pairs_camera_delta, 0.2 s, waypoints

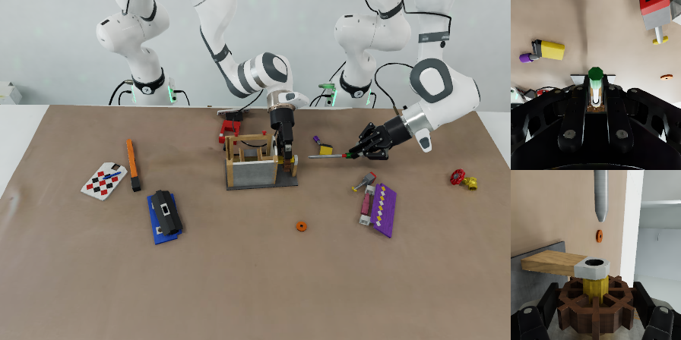R 94 -26 1004, 7 97 -25, 6 -26 -97, 76. L 303 -52 1011, -75 44 49, 9 80 -59, 17. Camera 853, 3 -60 -80

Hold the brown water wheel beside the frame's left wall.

R: grip=-41 | L: position x=-13 y=+1 z=+4 rotation rx=-0.6 ry=+0.2 rz=-0.5 grip=-16
